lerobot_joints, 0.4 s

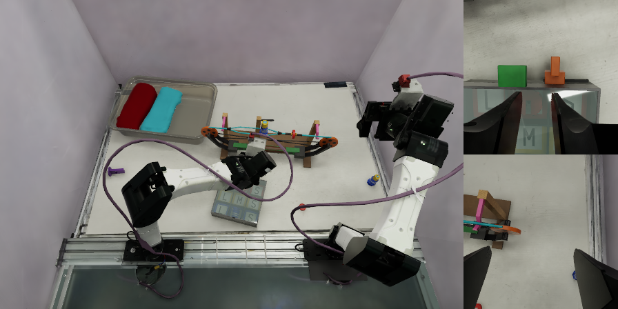R joints -27 63 79 -49 -24 -14, 291 -383 323, 86 1 -51, 1 -100 -1, 82. L joints -62 102 70 -28 -31 -38, 251 -24 85, 66 -15 -74, -25 -97 -3, 29. Camera -172 23 944, 51 2 -86, 0 -100 -2
{"right_j1.pos": -27.3, "right_j2.pos": 63.4, "right_j3.pos": 79.1, "right_j4.pos": -49.4, "right_j5.pos": -24.3, "right_j6.pos": -14.2, "right_grip.pos": 100, "left_j1.pos": -62.5, "left_j2.pos": 101.6, "left_j3.pos": 70.3, "left_j4.pos": -27.8, "left_j5.pos": -31.0, "left_j6.pos": -38.2, "left_grip.pos": 35}

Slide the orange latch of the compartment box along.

{"right_j1.pos": -27.3, "right_j2.pos": 63.4, "right_j3.pos": 79.1, "right_j4.pos": -49.4, "right_j5.pos": -24.3, "right_j6.pos": -14.2, "right_grip.pos": 100, "left_j1.pos": -62.9, "left_j2.pos": 104.1, "left_j3.pos": 73.4, "left_j4.pos": -25.9, "left_j5.pos": -31.2, "left_j6.pos": -38.5, "left_grip.pos": 37}
